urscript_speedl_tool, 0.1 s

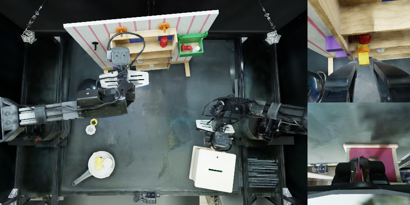R 241 789 -85, -12 65 -75, 99 1 -16, 0. L -88 630 195, -4 71 71, 100 0 6, 15. Camera 855, 1 99 11, 100 -1 0

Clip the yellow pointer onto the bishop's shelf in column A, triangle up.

speedl(in_tool([0.000, 0.000, 0.000, 0.00, 0.00, 0.00]), a=5) # right
rq_move(255) # right
speedl(in_tool([-0.005, 0.000, -0.003, 0.00, 0.00, 0.00]), a=5) # left
rq_move(255) # left
